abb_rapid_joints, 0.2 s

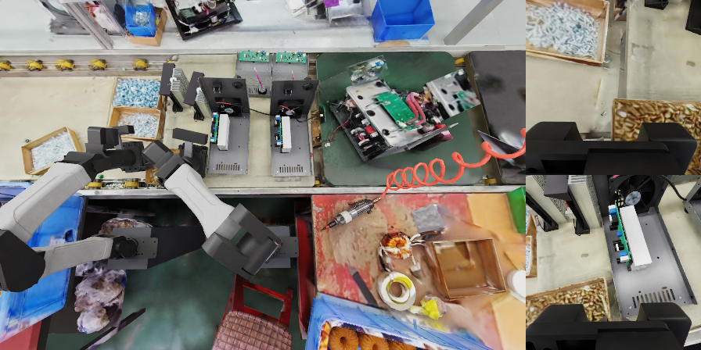R joints 48 98 71 -43 29 57, 278 -9 151, 57 -8 -82, -21 -98 -5, 22. L joints -6 86 50 -30 4 -11, 288 198 105, 39 -11 -91, 4 -99 14, 24. Camera 82 -227 853, 23 0 -97, -1 -100 0
T_ROB_R: MoveAbsJ [48.5,97.8,71.2,-42.6,28.9,56.6], vmax, fine, tool0;
T_ROB_R: g_MoveTo 22.5;
T_ROB_L: MoveAbsJ [-6.5,85.7,49.6,-30.1,4.1,-10.8], vmax, fine, tool0;
T_ROB_L: g_MoveTo 24.2;

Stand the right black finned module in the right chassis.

T_ROB_R: MoveAbsJ [46.2,91.6,70.1,-48.2,30.0,62.6], vmax, fine, tool0;
T_ROB_R: g_MoveTo 22.2;
T_ROB_L: g_MoveTo 23.7;
